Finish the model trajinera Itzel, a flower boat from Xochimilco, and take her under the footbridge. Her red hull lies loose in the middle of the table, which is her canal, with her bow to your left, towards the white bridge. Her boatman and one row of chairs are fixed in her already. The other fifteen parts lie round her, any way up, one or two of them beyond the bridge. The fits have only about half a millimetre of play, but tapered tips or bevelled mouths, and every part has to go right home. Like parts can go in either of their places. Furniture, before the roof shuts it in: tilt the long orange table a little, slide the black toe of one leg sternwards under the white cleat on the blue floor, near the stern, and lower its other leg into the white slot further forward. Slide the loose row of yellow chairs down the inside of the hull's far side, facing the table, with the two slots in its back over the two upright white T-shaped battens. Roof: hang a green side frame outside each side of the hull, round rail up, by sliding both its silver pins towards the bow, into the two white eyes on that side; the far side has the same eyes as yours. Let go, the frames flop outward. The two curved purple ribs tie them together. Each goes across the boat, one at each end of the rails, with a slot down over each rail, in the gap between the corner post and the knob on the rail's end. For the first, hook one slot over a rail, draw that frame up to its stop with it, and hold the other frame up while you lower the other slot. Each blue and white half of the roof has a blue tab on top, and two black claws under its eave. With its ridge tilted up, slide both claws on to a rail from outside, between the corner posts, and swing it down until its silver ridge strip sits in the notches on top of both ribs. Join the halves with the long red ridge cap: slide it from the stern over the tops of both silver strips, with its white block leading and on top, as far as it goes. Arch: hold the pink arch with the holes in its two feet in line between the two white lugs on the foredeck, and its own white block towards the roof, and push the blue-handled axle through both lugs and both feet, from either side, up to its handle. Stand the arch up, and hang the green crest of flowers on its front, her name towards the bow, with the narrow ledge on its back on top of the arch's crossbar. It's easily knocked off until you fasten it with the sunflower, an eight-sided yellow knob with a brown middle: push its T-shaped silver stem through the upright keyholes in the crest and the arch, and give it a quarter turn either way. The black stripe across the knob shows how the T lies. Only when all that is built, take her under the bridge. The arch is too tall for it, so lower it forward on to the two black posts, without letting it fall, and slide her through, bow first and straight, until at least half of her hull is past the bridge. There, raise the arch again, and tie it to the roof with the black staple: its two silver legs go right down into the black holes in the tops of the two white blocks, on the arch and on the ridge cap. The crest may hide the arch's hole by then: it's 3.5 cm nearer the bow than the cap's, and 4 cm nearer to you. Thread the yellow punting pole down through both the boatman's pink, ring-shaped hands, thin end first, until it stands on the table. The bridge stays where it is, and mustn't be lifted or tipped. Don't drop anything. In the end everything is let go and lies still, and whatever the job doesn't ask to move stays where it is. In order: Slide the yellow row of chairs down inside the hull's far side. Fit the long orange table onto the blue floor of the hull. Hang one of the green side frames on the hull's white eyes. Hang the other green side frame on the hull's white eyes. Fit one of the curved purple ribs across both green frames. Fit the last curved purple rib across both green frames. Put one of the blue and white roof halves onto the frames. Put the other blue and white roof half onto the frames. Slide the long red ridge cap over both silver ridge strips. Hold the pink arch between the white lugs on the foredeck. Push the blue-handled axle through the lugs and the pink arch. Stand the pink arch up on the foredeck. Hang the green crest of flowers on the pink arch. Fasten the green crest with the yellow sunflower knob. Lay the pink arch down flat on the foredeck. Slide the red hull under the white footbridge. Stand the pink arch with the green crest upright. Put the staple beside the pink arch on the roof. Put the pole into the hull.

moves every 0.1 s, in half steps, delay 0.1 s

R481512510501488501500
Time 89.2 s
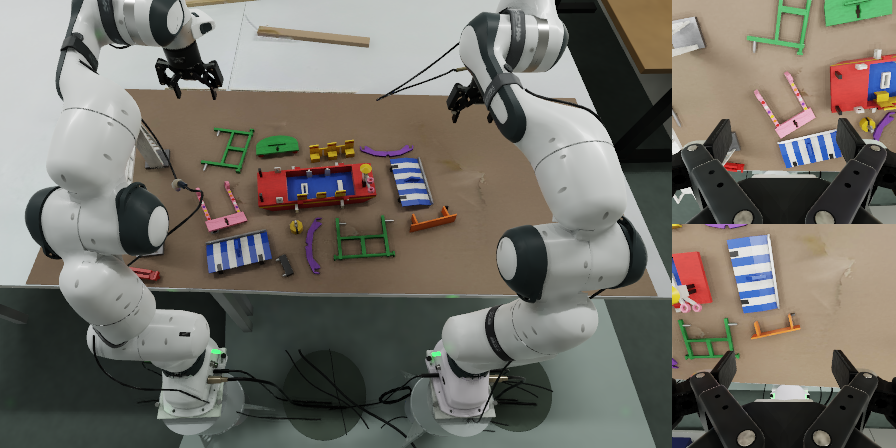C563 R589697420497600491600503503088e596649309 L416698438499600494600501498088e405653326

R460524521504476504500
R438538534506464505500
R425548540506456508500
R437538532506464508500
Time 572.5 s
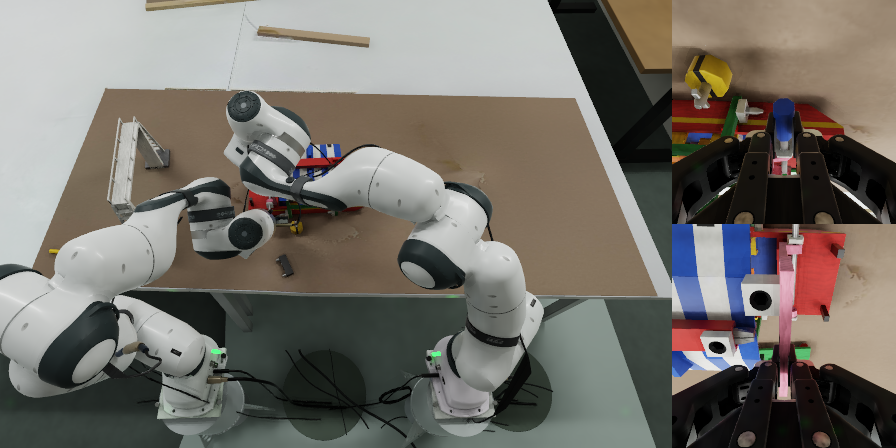C563 R457736420498594533400501491009e555668328 L457768388501585553400505494016e399648282

L498500514
L498500517
L497498519501500499490
L498498520
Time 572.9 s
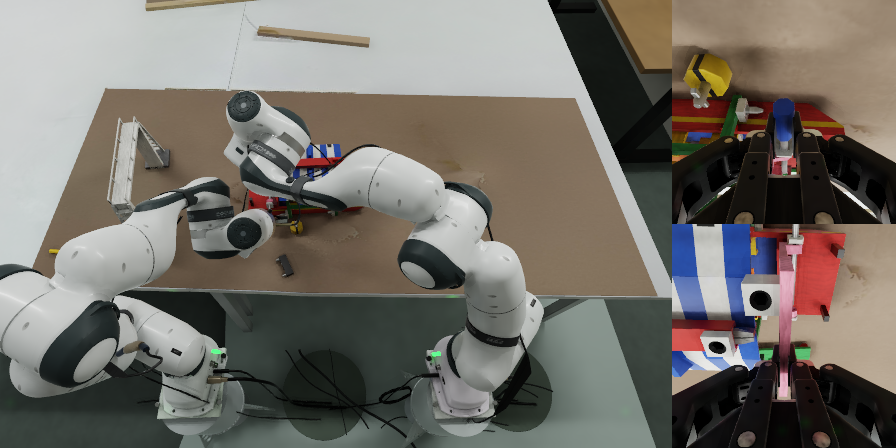C563 R457736420498594533400501491009e555668328 L457768388501585553400505494016e399648282

L498498520
L498498517
L500498516
L500498516
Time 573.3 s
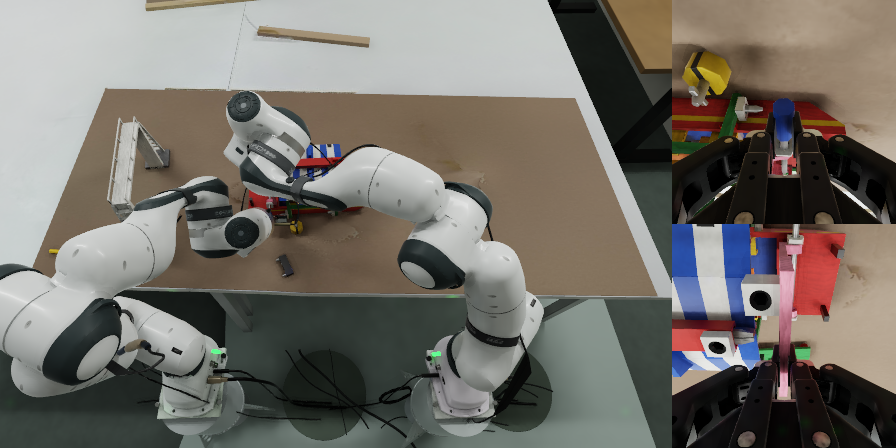C563 R457736420498594533400501491009e555668328 L456768389502584554400506495016e399648282

L501498514
L501498514
L501498511
L499498507
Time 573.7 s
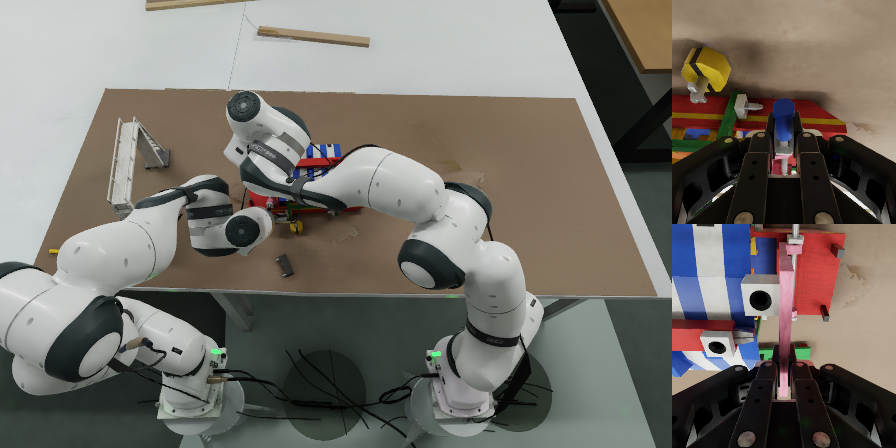C563 R457736420498594533400501491009e555668328 L456768390502584554400506494016e400648283

L499498504
hold
hold
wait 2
R500500500500500500514
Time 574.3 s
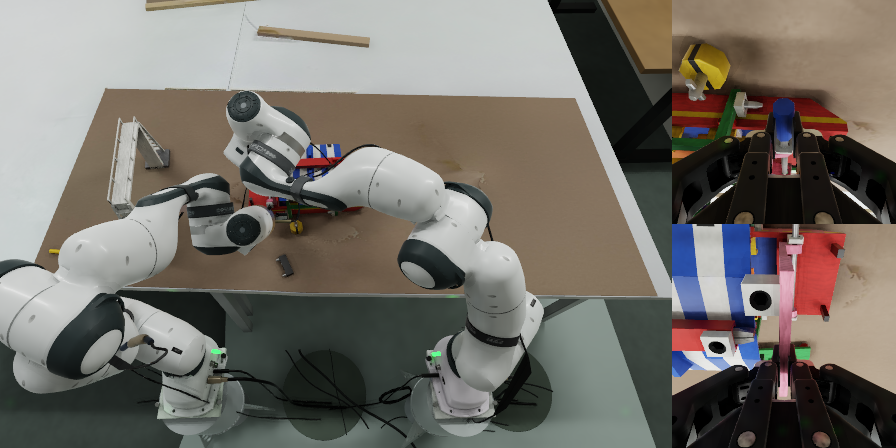C563 R457736420498594533400501491009e555668328 L456768391502584554400506494016e400647284

R500500500500500500511
R500500500500500500511
hold
hold
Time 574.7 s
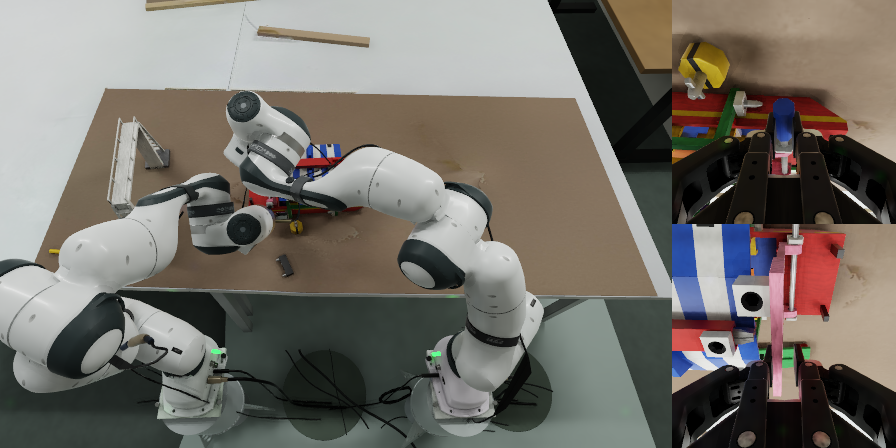C563 R457736420498594533400501491020e555668328 L456768391501584554400506494016e400647284

hold
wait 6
R500488497
R501478493
R502466489
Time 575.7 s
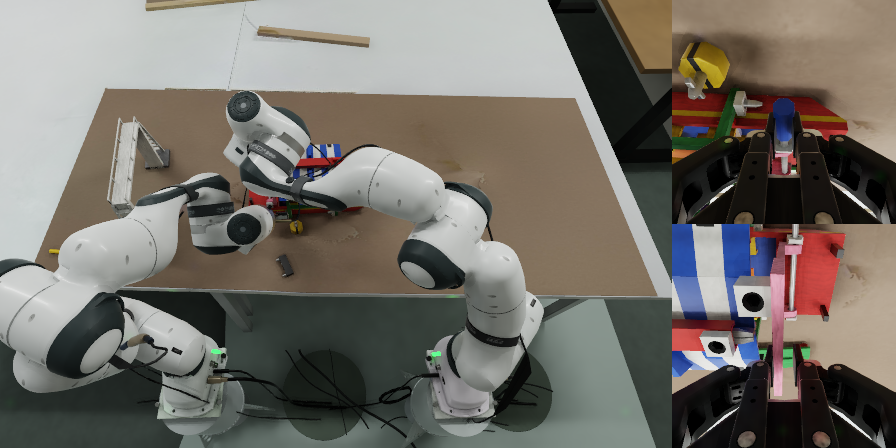C563 R456736420498594534400501491020e555668327 L456768391501584554400506494016e400647284

R503460484
R507456477
R510454474
R511464475
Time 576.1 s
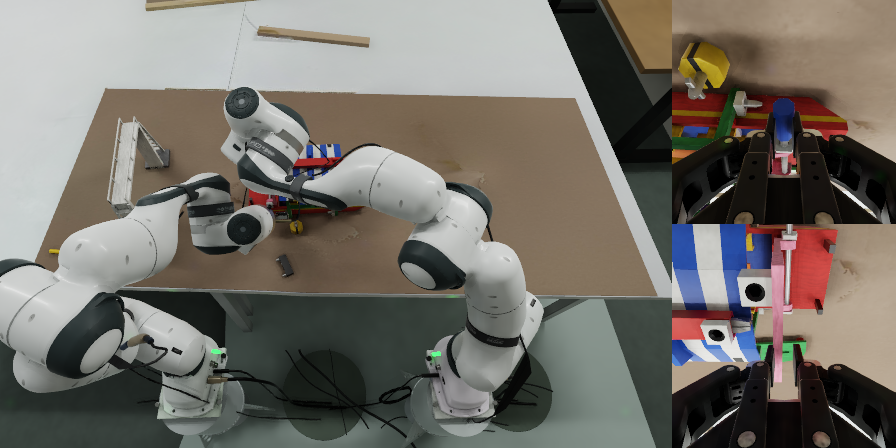C563 R455732420497594535400500491020e555667327 L456768391501584554400506494016e400647284

R513476479
R513486485
R513492485
R512494487
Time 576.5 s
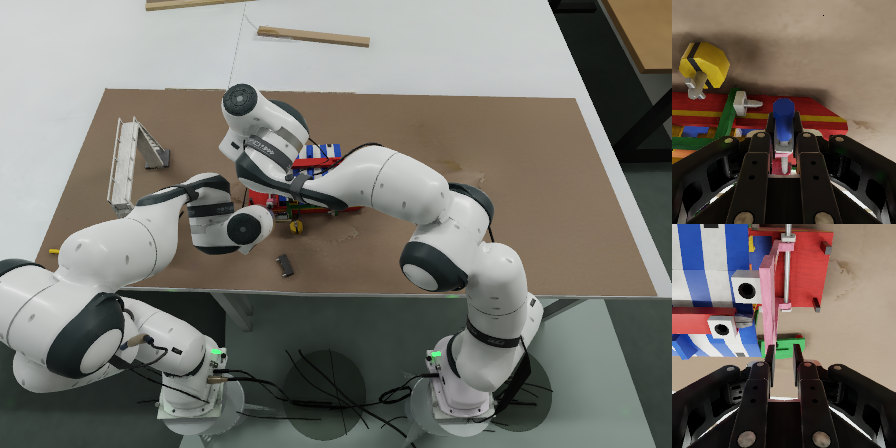C563 R455729419497594535400500491020e555667326 L456768391501584554400506494016e400647284

R512494487
R511492488
R508494491
R505496494
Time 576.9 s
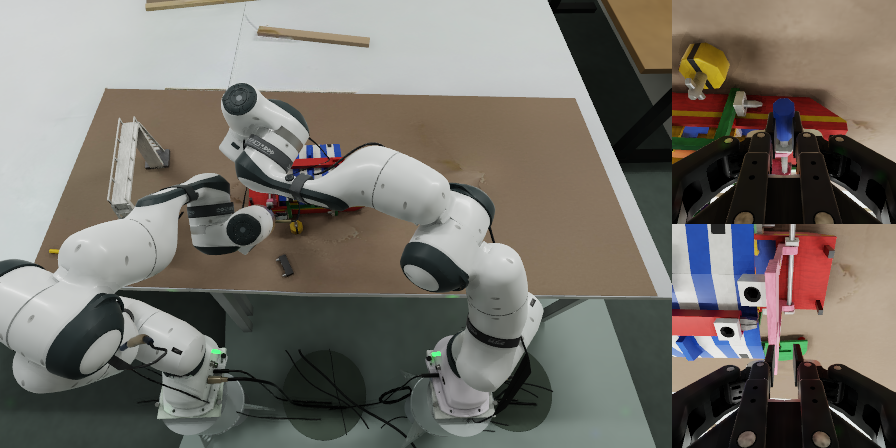C563 R456728418498594534400501491020e555666326 L456768391501584554400505494016e400648284

R503500497
R501504499
R500504497
R500504497
R500504497
R501504499
hold
